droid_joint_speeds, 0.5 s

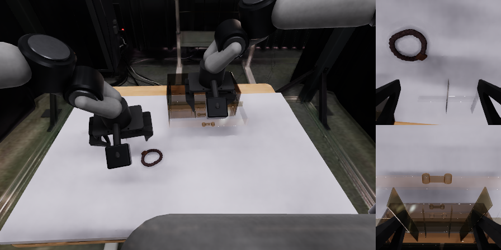R joints 39 163 88 -110 27 -33 -66, 449 6 147, 12 0 -99, -6 100 0, 72. L joints -88 78 -90 -123 -36 -32 -55, 363 211 108, 17 4 -98, -22 97 0, 89. Torso joints 320. Base. Camera 63 60 475, 69 0 -72, 0 -100 1

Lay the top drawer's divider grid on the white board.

[-0.11, -0.35, 0.02, -0.22, 0.05, 0.00, -0.13, 0.28, 0.00, 0.00, 0.00, 0.00, 0.00, 0.00, 0.00, 0.00, 0.000, 0.000, 0.000, 0.000]
